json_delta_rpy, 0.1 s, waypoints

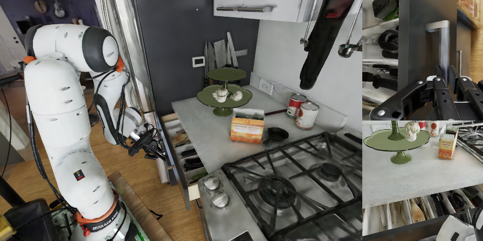R 344 115 -81, 36 -56 -74, -73 33 -60, 15. Camera 28 -482 592, 50 66 -56, 75 -65 -10

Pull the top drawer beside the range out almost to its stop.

{"arm": {"position": {"x": -65.8, "y": 30.0, "z": 0.1}, "rotation": {"roll": 1.0, "pitch": 0.8, "yaw": -0.1}, "grip": 0.00}}
